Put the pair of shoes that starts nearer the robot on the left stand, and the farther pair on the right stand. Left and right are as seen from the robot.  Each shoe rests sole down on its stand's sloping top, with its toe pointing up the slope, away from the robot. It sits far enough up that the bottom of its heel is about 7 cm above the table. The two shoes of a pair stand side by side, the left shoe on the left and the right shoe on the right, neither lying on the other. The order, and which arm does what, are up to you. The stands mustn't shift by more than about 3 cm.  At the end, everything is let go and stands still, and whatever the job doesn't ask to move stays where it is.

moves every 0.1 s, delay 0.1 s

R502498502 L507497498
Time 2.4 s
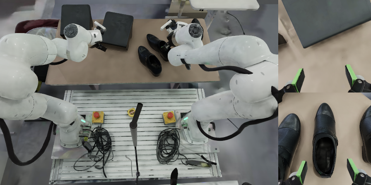C567 R551715433481585548576482562081e600606310 L437719433517587547585511449081e394607311

R505495503 L515494496
R510494507499500501500 L531491491499496500500
R513494509498499502500 L539491489499492499500
R517494513497498503492 L551492486498487498491
R520495516496497504492 L554493485498482498491
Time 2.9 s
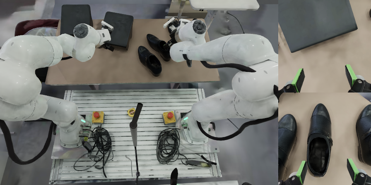C567 R556712436479586547576484563079e602606311 L452716429515587547590508456080e399607309

R524496519494496506484 L557493485497479498484
R526496521493495508489 L558494487497477497492
R528495522492494509480 L556495488497476497485
R528495523491494510488 L556495488497476497492
R527496523491494510479 L557494486497476497485
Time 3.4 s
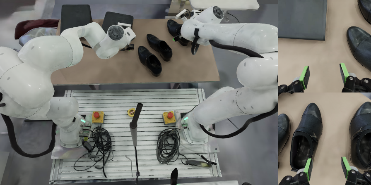C567 R570710446466588534572502569055e607607319 L482713421502589546600500496058e409609313

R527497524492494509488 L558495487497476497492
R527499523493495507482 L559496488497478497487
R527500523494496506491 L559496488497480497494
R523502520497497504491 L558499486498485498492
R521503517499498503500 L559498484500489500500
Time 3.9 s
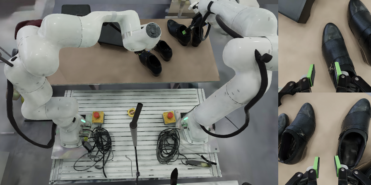C567 R584710458452586519565520573031e601608334 L513711414491592538593494535040e413616343

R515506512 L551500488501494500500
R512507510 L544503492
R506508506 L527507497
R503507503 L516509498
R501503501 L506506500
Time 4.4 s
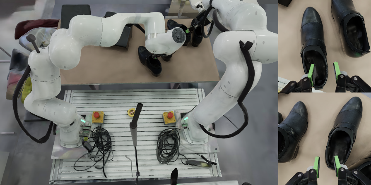C567 R590714463451585517564522574029e597611343 L536713408489592538591494542037e428628355

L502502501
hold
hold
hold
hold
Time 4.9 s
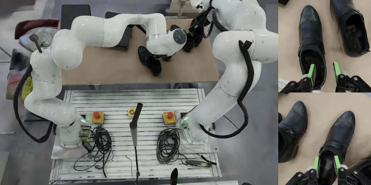C567 R591714463450585517564522574029e597611344 L537714408489592538590494542037e429629355

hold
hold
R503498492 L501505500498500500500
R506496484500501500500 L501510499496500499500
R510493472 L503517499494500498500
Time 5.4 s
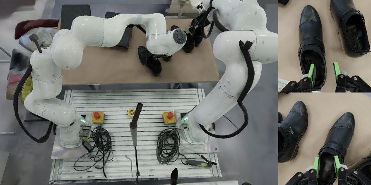C567 R591714461450585518564522574029e598611342 L536715408488592537590494542037e429629356

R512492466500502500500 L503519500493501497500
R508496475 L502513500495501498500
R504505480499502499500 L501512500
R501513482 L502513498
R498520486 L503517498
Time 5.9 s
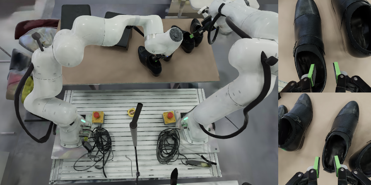C567 R595713449451585518566523572029e606608330 L537722408491595530591495542037e429631359

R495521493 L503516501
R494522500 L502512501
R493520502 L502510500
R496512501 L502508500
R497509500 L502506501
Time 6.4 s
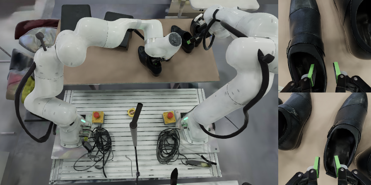C567 R593723446451585518566523572029e604608333 L537729408491595530591495542037e430633360

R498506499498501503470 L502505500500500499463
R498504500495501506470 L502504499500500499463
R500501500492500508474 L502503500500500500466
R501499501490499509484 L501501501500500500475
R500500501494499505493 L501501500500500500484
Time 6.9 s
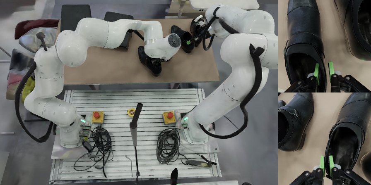C567 R592725446444582511564535568006e601609338 L537731408492595530591495542012e431634360

R500501501499500501494 L501500500500500500493
R499496500501501499494 L501495500500500500493
R499491500500500500495 L501490500500500500493
R499478500 L501478500
R500468500 L500468499
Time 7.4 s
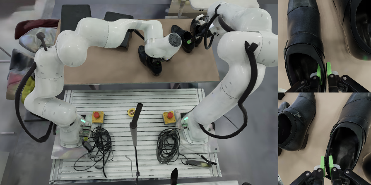C567 R592723446441581508563539568005e601610340 L538729409492595530590494542007e431633360

R501460499 L499460499
R500458498 L499459499
R500466499 L499466500
R500473499 L499473500
R500488499 L500487499
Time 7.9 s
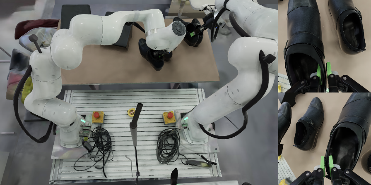C567 R592705446441580508562539568005e606608331 L538711409492595531590494542007e429629355

R500495499 L500495499
hold
hold
L500498501
L500498501
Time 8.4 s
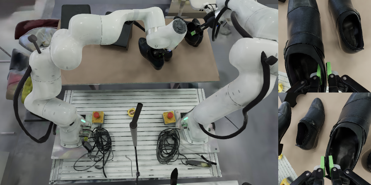C567 R592703446441580508562539568005e607608330 L538709408492595530591495542007e429628354

hold
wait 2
R496493500 L492496503
R493486501 L485493507
R478481502501501500495 L470492515
R467482503501502500495 L461494519500502500493
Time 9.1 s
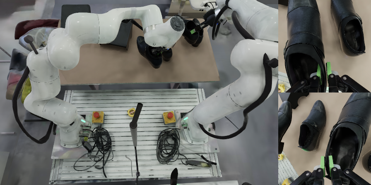C567 R590698446441580509563539567005e607607328 L533706411491595530590495542007e426625353

R451486505501504499495 L450497524501503500493
R446489506502506500495 L446496526502504499493
R443493506503508500495 L444497526503506500493
R443494506503509501495 L445497526503506500493
R443496507504509500495 L446498525504506500493
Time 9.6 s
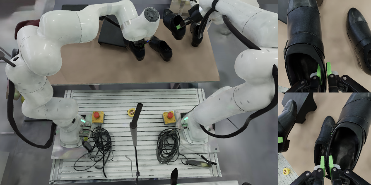C567 R563691448442580517569537562005e607607322 L506704424493594534593495536007e412614340

R442497508504509500495 L446497527504507500493
R443499507504511500495 L445498527504507500493
R443499507504511501495 L446498527503507500493
R443501508505511500495 L446498527504508500493
R443502509504511500495 L446497527504508500493
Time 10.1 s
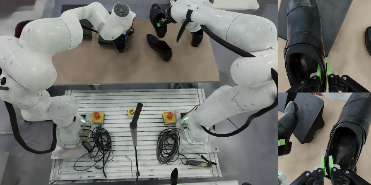C567 R532689450446578533580533551005e601606322 L476702438496591540597494523007e408609323

R444502509504511500495 L446497528504508500493
R444501510504511500495 L446498528504508500493
R444501509505511500495 L446498528504507500493
R446502509504510499495 L446498527504507501493
R469502507502506499495 L470498515503504500493
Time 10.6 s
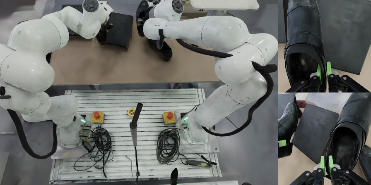C567 R501689453454574549588531537005e589608330 L446701453501588547599495509007e405608319

R474501508502506499495 L471499516503504499493
R481500506502505500495 L485500509501504500493
R463503505503505500495 L463499520502504500493
R473504506502504500495 L481500513502503500493
R463502509503506499495 L467499519503503499493
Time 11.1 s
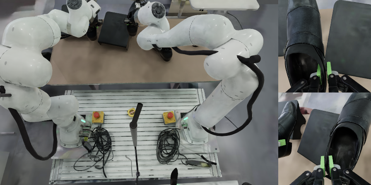C567 R485690454458572555591530529005e580611336 L430701460503587550600495501007e402608321

R454504509502507499495 L459500523503505500493
R439506509503507499495 L442499531503505500493
R440508511503506499495 L444501532502504500493
R446508512502503499495 L451500530501503500493
R446510511 L448500530
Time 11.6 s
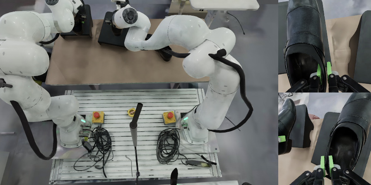C567 R458692456464570562593529521005e564620344 L405701472506585553600496494007e397609329

R453516509 L451503527
R461519507 L457505525
R480519504 L474508517
R492518503 L484511511
R500515502 L495513504
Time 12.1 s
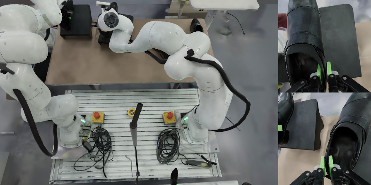C567 R439701458465570562593529520005e550632349 L383704483507585553600496494007e392612340

R500512502 L498512503
R500510501 L499509501
R501508501 L500507501
R500505501 L500503501
R500503501
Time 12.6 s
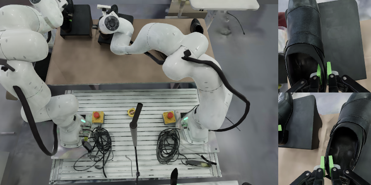C567 R439705459465570562593529520005e549634350 L382709483507585552600496493007e391613343

R500503501501501497517 L500500501501500500516
R501503501501501494517 L500500501501500500516
R501503501501502493516 L500500501500500500516
R500504500501502494507 L500502499499500500507
R500504501501501496500
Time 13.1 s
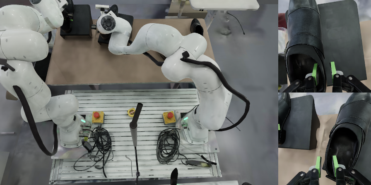C567 R439705459470571563595523519022e548634349 L382709484507584553600496493023e391613343

R500504501
R502503501
R501504501
R501504500
R501503500
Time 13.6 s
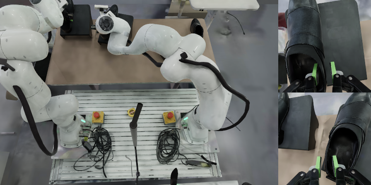C567 R439705459472572564596521519022e547635349 L382709484507585553600496493023e391613343

hold
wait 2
R501495497 L500493498
R503489495 L499486496
R507478490 L499471491
R510472487 L498463488
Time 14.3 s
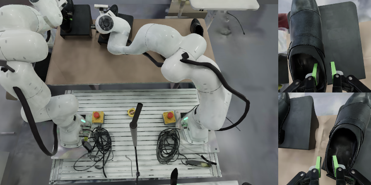C567 R440702458472571564596521519022e548633348 L382705483506584553600496493023e391612341

R520477489 L507466487
R529486493 L515474487
R544495499 L536485485500499499500
R552497500498500500500 L549490481500497499500
R557500501497500499500 L557497479499496499500
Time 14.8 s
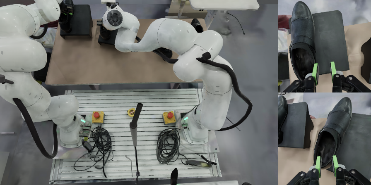C567 R455694455473572564596520518022e559623342 L392691477507585553600495495023e395609330

R555501501496501499500 L555499481499495499500
R553504500496501500500 L555501482499494499500
R553504501496500500500 L556502482499494499500
R554504502496501500500 L557503483499494499500
R553504502495501499500 L555505483498493499500
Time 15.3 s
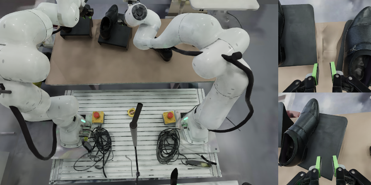C567 R485695458476576560597519514022e575614339 L423691468504585552600492504023e400608323

R552505502495501499506 L556505484498492499500
R553505503495501499506 L556505485499492499500
R554505503495501499505 L556506487499492499500
R553505502495501499500 L556507486498492498500
R553506502495501499500 L557507486498492498505
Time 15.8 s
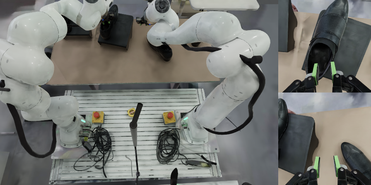C567 R514697461480582554598517509029e586610335 L454694460500587550598490519023e404609326

R553506503495502499500 L556507486498493499505
R553506504495502499500 L557508486498493499500
R552505504495501499500 L557507487498492498500
R552506503495501499505 L557508487499492499500
R553506504495501499505 L557508486499493499500
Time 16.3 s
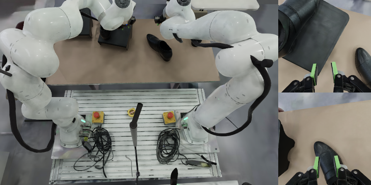C567 R543701465485587547599515504030e594608333 L484698453497588547594486533028e408613338

R552506504496501499500 L558508486498493499500
R552506504496501500500 L556508487498494499500
R552507503497501500500 L557508488499494499500
R552507504497500499500 L557508487499495499500
R551508505 L557508486499496500500
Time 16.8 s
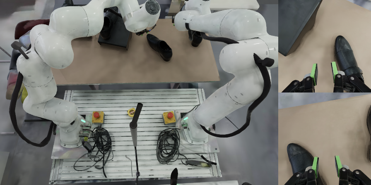C567 R573705468488590541599513500034e598608333 L515703446494590544589485544028e420623353

R551509506498500500500 L557509487499496500500
R551510507 L557510487
R550510506 L557511488
R541511506 L549511490
R535512505 L543511491
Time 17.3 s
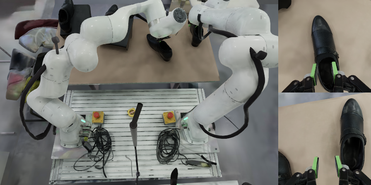C567 R600710471489591539599512500034e599609336 L545709439493590543587485547028e441641359

R520511504 L528509494
R512510503 L517508497
R503505502 L506504499
R501501502
L500498499
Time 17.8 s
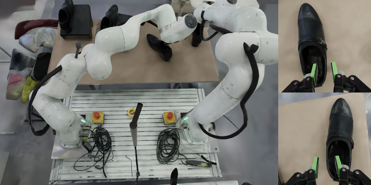C567 R609714472489592539599512500034e598610341 L556714437492590543586485548028e452654358

L500498499
L500499498
hold
hold
hold
